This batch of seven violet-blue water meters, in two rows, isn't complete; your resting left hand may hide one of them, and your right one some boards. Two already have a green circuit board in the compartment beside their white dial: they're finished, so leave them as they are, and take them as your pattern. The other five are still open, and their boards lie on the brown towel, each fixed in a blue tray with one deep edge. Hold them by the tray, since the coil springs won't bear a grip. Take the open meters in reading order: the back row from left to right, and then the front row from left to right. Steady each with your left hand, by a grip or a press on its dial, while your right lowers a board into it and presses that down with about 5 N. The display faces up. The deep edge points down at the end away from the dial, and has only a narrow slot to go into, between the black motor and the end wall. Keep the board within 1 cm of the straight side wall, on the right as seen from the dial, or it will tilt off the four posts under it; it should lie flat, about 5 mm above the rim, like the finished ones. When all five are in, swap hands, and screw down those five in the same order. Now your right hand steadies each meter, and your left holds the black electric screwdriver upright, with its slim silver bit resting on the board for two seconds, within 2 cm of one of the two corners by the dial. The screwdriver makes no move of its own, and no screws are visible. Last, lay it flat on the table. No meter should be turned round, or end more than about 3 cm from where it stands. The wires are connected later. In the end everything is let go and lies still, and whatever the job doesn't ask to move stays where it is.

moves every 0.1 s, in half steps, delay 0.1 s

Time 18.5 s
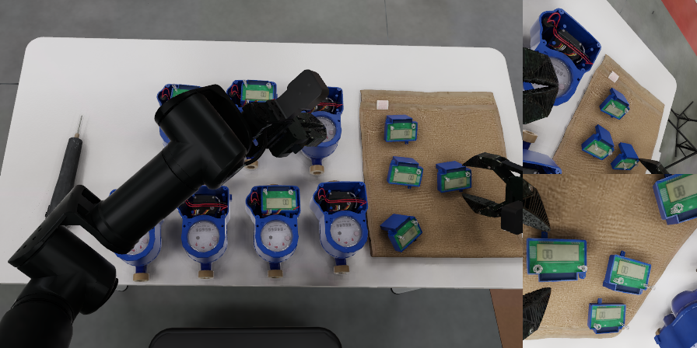C571 R613732329454576546485442580068e613638247 L534705345562571535549500413000e437659268

R499504504e484510517
R500504500
R498504498e491504510
R498504498
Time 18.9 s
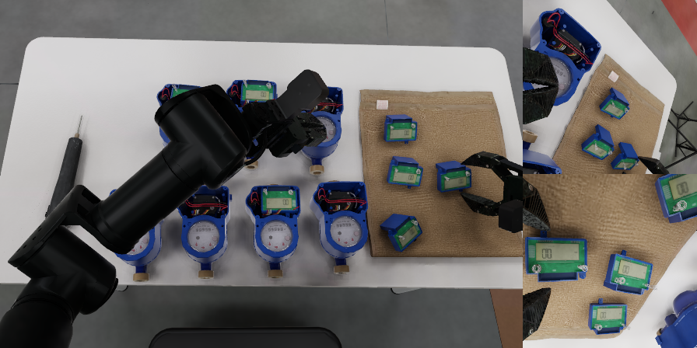C571 R613733330454575547485441580068e611639249 L534705345562571535549500413000e437659268

R500504498e491502510
R500504498e490504512
Re492502511
Re493502509
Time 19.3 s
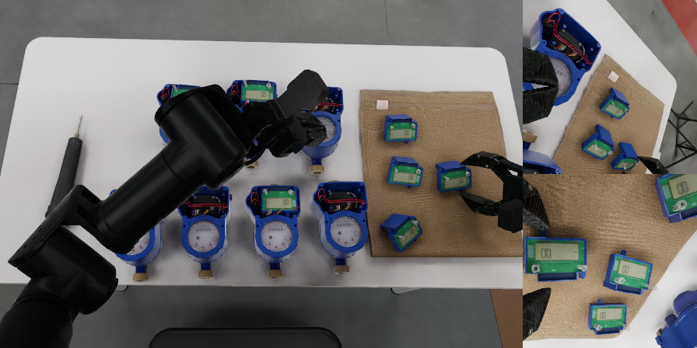C571 R613733330454575547485441580068e610639249 L534705345562571535549500413000e437659268

Re493502509
R500502498498498500474e490504512
R500502498498500500474e488506514
R498500502500500502479
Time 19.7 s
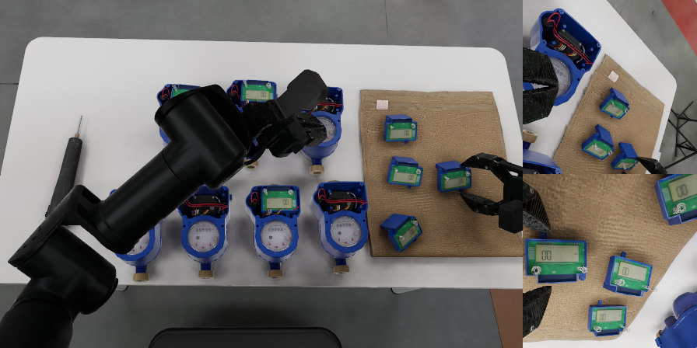C571 R613733330454576546485442580058e610640250 L534705345562571535549500413000e437659268

R498504498500500500491
R500504498500498500491 Le489490510
R500502498498498500491 Le487488510
R499490496 L495502507
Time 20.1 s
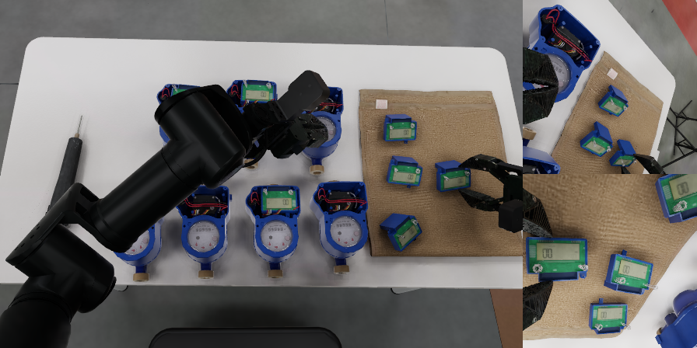C571 R613733330454575547485441579052e609640250 L535705344562570535549500413000e436659269

R501478496
R492448501498502500490e579440414
R484420513498506498490e594418394
R448390517490504500490e587404399 Le487488510
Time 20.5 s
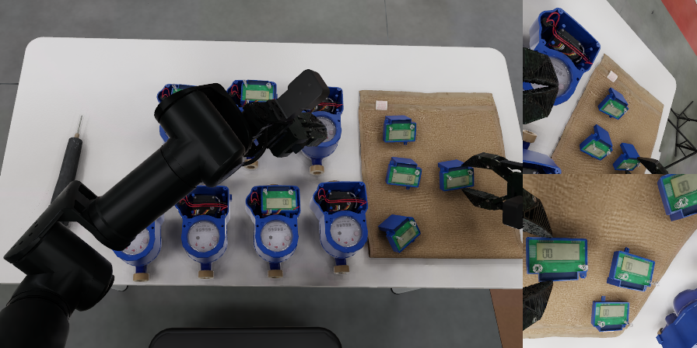C571 R614730330455577545485444581052e613636246 L535705345562571535549500413000e436658270

R417372526486504500490e559410428 Le485486510
R403360540486504500490e534428460 L494500503
R408364545488502500490
R419374550488504500490
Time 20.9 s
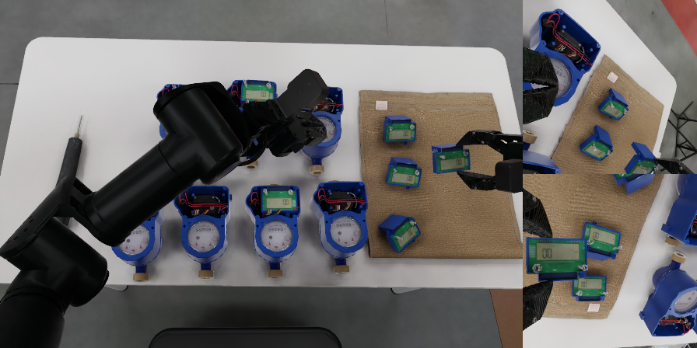C571 R599707334459584535488457590052e624621235 L534705345562571535549500413000e435657271

R422376553488506500490
R409390561488506500490
R395402566488506500490 Le489486510
R384428570488506500490 Le489486510
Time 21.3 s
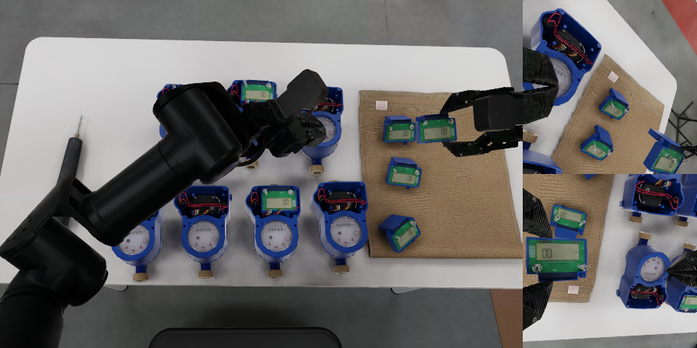C571 R585690341463589526492469595052e622619241 L534705345562571535549500413000e434656271

R380446574488506498490 L497502505
R376476573486504498490
R376496573486506498490e401528611
R387528565484508499490e388530599 L502510502
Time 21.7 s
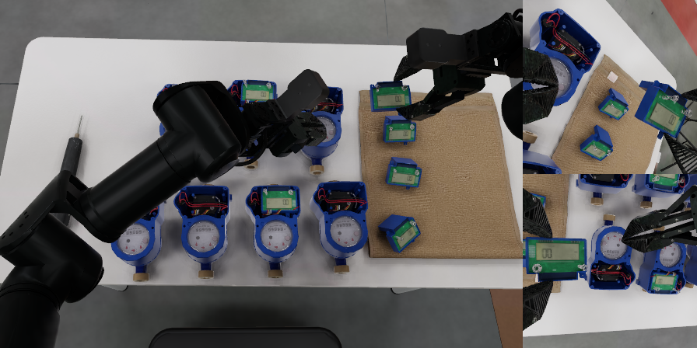C571 R562684354467593516495481598052e609623260 L534705345562571535549500413000e433655272

R388546561482508501490 L505520503
R421560549484508499490 L505536503e499494504
R440560540488506498490 L507546503e501496504
R470544527492504499490 L496540503
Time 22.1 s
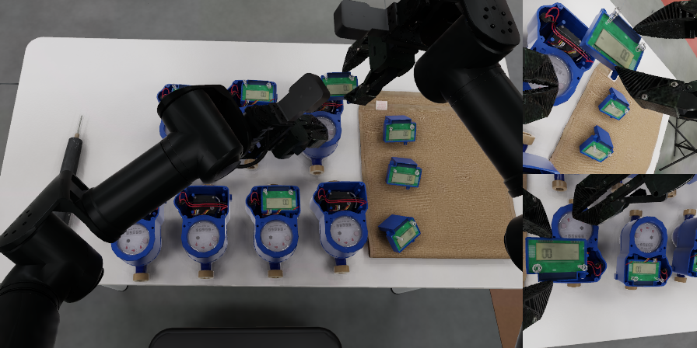C571 R541696364469595505500495600052e586628277 L536710346562570535549500413000e433655272

R481528517496504501490 L492526499
R496508515 L496510499
R498498511 L496508499
R501494508 L496508499
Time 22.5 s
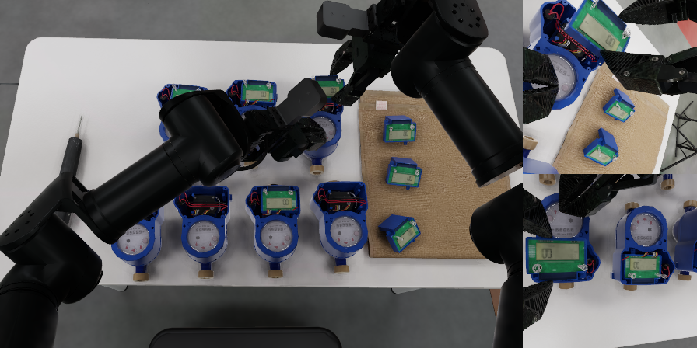C571 R539700365469595503502498600052e579628280 L536712346562570535549500413000e433655272

R501494508 L496508499
R501494508 L496508499
R501494506 L496508499
R499496504 L496508499
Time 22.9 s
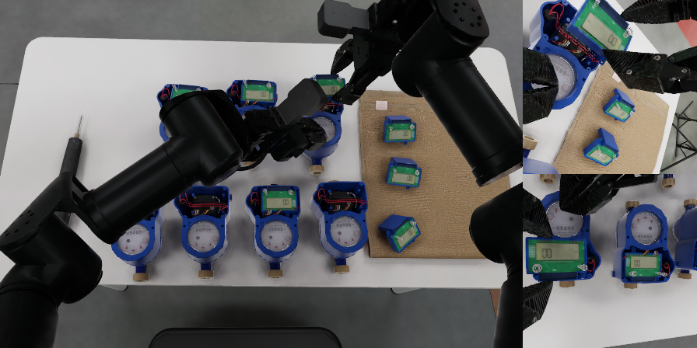C571 R539700366469595503502497600052e578628280 L536712346562570535549500413000e433655272

L496508499
L495508497
L495508497
L495508497
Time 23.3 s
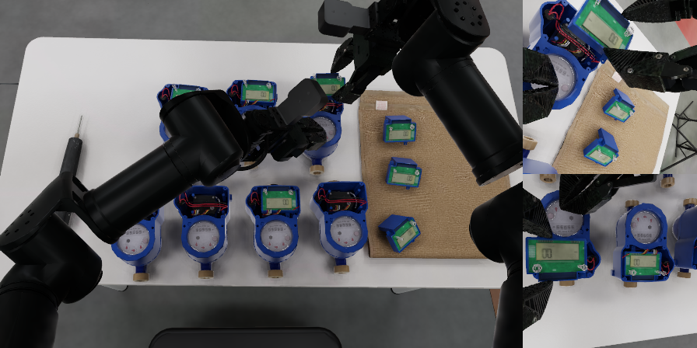C571 R539700366469595504502497600052e578628281 L536712346562570535549500413000e433655272

L495508497
L495508497
L495508497
R502502500499498504490 L496504499
R502504500497498509490 L498502498
R508508499494502511490 L498502498
R504508497494500513490
R504518497495500509490 L498502498
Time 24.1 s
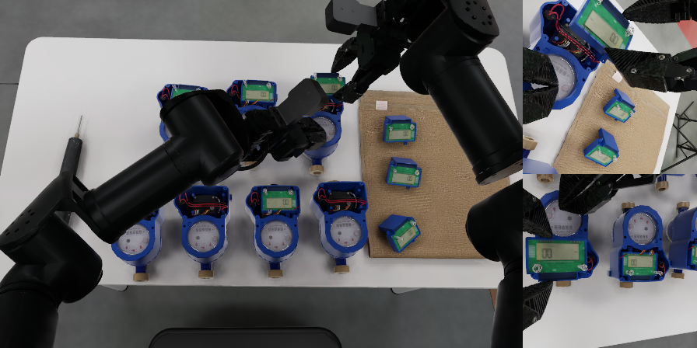C571 R539700366462592501501499600052e576628281 L536712346562570535549500413000e433655272

R502528498 L498502498
R500532500 Le493490507
R501530504 Le493488509
R501528506
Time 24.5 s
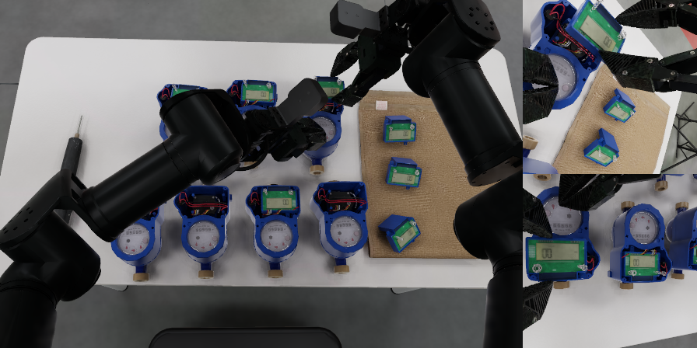C571 R539705367460592500501500600052e571628282 L535712346562571535549500413000e433654273

R499526508
R501528504
R504532499
R506532497
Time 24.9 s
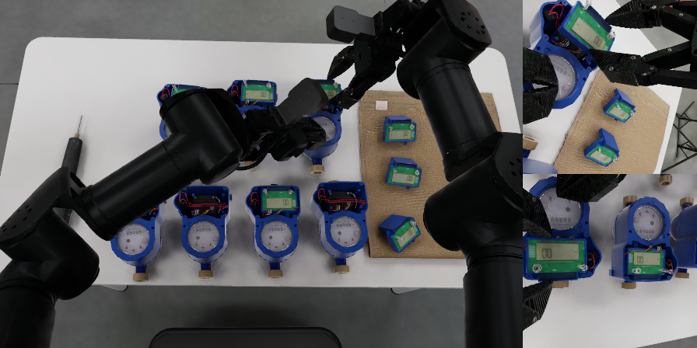C571 R539710368460592500501500600052e563628284 L535712346562570535549500413000e433653273

R506528497
R504518497 Le493488507
R504510497 Le495490507
R502506500
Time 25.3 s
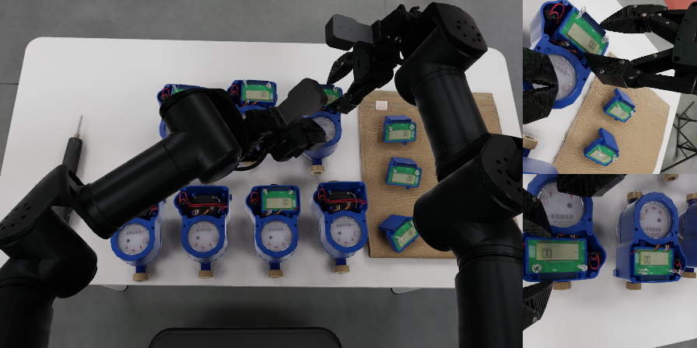C571 R539713367460592501502500600052e561628284 L535712346562570535549500413000e432653274

R502504500
R502504500
hold
hold
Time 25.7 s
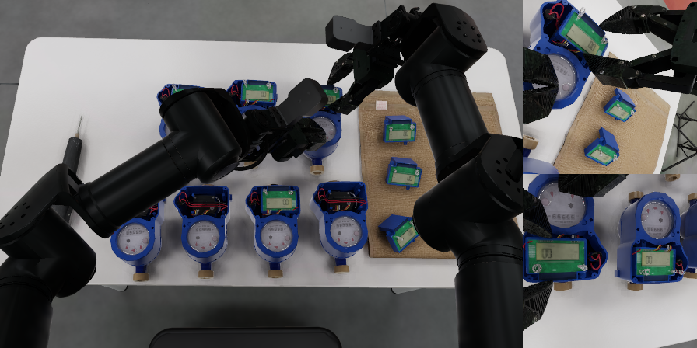C571 R539714367460592501502500600052e561628284 L535712346562570535549500413000e432653274

hold
R500500500500500500514
R500500500500500500511
R498490498500500500506
R493480497
